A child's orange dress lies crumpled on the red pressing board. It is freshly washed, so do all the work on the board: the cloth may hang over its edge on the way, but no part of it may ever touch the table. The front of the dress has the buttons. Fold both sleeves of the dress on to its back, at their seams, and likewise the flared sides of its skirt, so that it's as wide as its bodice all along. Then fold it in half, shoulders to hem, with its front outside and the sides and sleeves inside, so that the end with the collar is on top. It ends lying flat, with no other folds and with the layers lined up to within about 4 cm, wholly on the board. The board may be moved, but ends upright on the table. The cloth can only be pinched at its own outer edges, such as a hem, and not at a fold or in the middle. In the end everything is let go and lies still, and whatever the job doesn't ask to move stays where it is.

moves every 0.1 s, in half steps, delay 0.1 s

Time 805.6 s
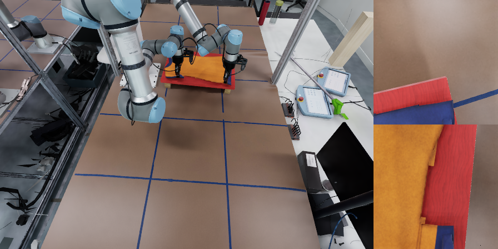C556 R485720500499600496495496400012 L564721487499600494466494406012

R503474506 L498474502494500501490
R502484504 L498484500
R502490502 L500490498
R502494502 L500492496
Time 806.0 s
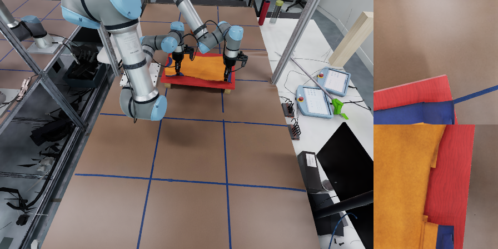C556 R485717501498600494495494400012 L564718487499600492467492406012

R502496502 L500494496
R502496502 L500496496
L500496498
hold
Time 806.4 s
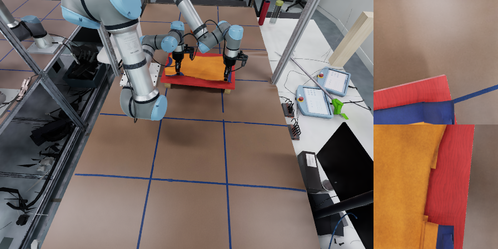C556 R486716501499600494495494400012 L563718487499600492466492406012

hold
hold
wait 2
R501496506496500500490 L501496506494500501490
R502490514494500501490 L503490512488500503490
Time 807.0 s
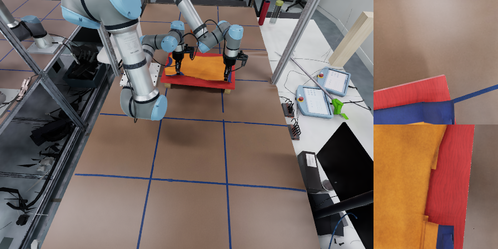C556 R486716501499600494495494400012 L564717487499600492466492406012

R504478532486500502490 L505476528474500505490
R508468547478500503490 L507462541463500507490
R510470563472500503490 L509462559451500510490
R511474575467500506490 L511466571443500511490
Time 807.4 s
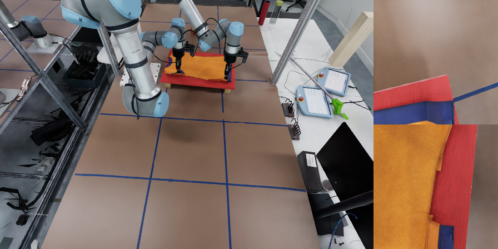C556 R486714504498599489495489401012 L564715490497598483467483407012

R512488579468498506490 L512482577445502511490
R512502579470498506490 L510500581449502508490
R508510565476498505490 L507512572463500507490
R506514550484500502490 L505516558472500505490
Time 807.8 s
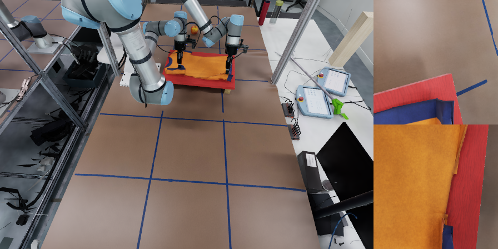C556 R488712513496597477496477403012 L566712497493592460468461414012

R504512532490500501490 L503514540484500504490
R500508520494500501490 L501512526492500503490
R499506510 L500508514
R499504506 L501506508
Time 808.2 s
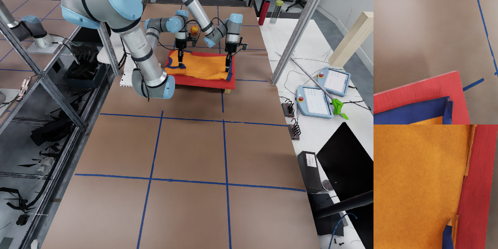C556 R489713518495596472496472404012 L567714503492588453468452418012

L501504506
L500504504
L500504504
hold
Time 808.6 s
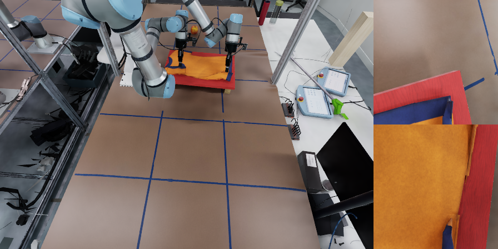C556 R489713519495596471496471404012 L567714503491588452468452418012

hold
hold
hold
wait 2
R500500500502500500521 L500498500500500500521
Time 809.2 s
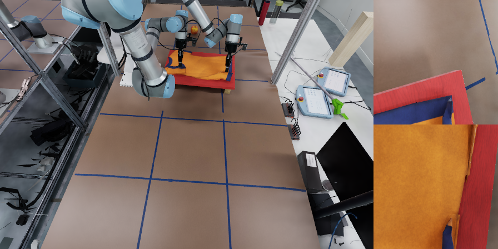C556 R489714519495596471496471404012 L567714504491588452469452418012

R500500500502500500521 L500498500500500500521
R500498504506500497521 L500498504500500500521
R503498508508500497521 L501496508500500500521
R505490526515502494519 L503488522500500500518
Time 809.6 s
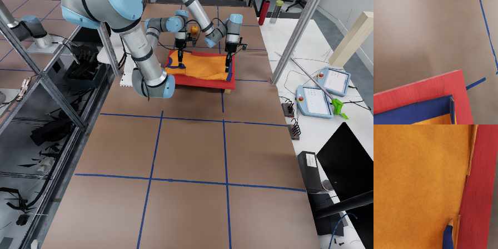C556 R489714519495596472496472404021 L567714504491588453469452418023

R507482541523504493500 L506478535
R511476575533508492500 L512470563504496500500
R515472605541512493500 L517464589508492501500
R522474644546518494500 L525466618516484500500
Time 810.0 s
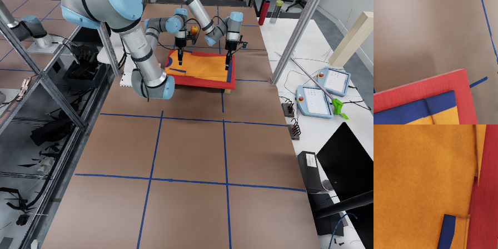C556 R489712526498598483493483402033 L568712510492588453470453417033

R526476674550522494500 L530468641522478501500
R529488698548524496500 L534480663531472502500
R530498712546526496500 L538492677538468501500
R530512710540524497500 L537508687547464502500
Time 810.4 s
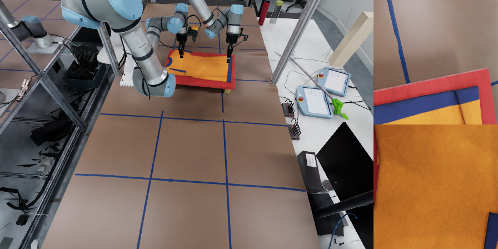C556 R493709546500600503484503401033 L572709527495592462478462410033

R527520704534522500500 L538518691555460501500
R524526676526520501500 L532526679557462501500
R521528653520516502500 L529530666557464501500
R516524615514512500500 L522526632548470500500
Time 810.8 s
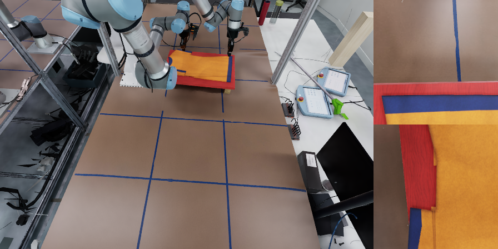C556 R496712570501599517475517405033 L576712550499599483494483402033

R513520585508508501500 L517522601538476501500
R509514553506506499500 L510514565526484501500
R506508532 L507508537516490500500
R502504518 L502504520508496499500
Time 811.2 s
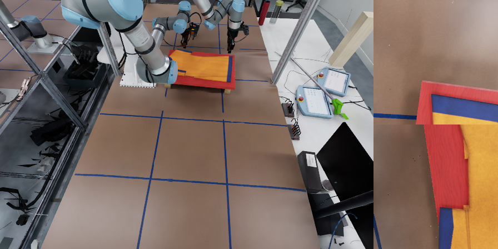C556 R497714579502598520472520406033 L578715561499600498503498400033

R501502510 L501500508
R501502506
hold
hold
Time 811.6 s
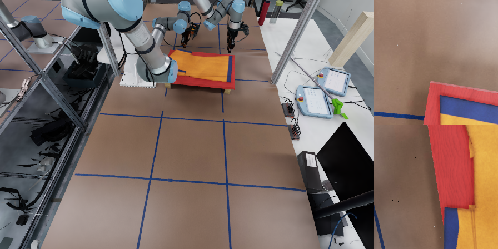C556 R498715580502598521471521406033 L578715563500600500504500400033

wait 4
R500508498 L500512500
R500516500 L500520500500498500500
R500534500 L500540500
R500550500 L499558504500496502500
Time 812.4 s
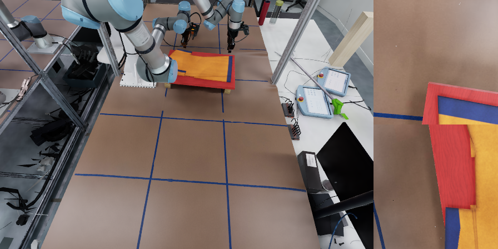C556 R498716581502598521471521407033 L578716562500600499504499400033

R500556500 L499562504
R500558498 L499560504
R500546498 L499548504
R500536496 L499536504
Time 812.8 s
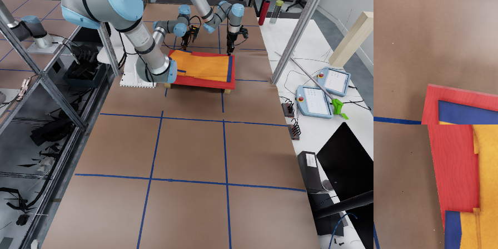C556 R498722581502598521471521406033 L578722562500600499505499400033

R500524496498500500467 L499524504502498500467
R500516496498500500467 L499516504502498500467
R500510496498500500467 L499510504502498500467
R500506498 L499506504
